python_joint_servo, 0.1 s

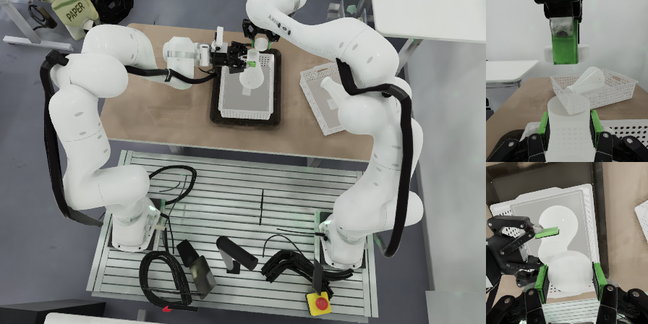R joints 10 32 35 -68 -18 94 50, 583 -26 229, 0 -1 -100, -10 -100 1, 52. L joints 17 35 -38 -109 -89 118 143, 585 -4 147, 2 -100 0, -100 -2 1, 47. Camera -240 -9 1137, 37 1 -93, 8 -100 2
right.servo_j([0.180, 0.557, 0.619, -1.182, -0.315, 1.637, 0.864])
right.gripper.move(0.052)
left.servo_j([0.293, 0.608, -0.668, -1.904, -1.562, 2.051, 2.489])
left.gripper.move(0.047)

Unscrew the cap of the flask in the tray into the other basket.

right.servo_j([0.112, 0.467, 0.619, -1.336, -0.262, 1.715, 0.912])
right.gripper.move(0.012)
left.servo_j([0.290, 0.613, -0.666, -1.898, -1.559, 2.054, 2.490])
left.gripper.move(0.013)
